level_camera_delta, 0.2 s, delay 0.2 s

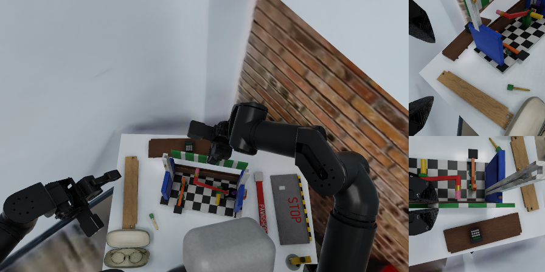R 39 1032 378, -26 96 5, 17 0 99, 8. L -299 1022 281, 31 86 41, -75 48 -45, 85. Camera 1248, 2 91 41, 100 -2 0

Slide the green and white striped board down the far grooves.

R496510497499500500492 L500500500500500500501
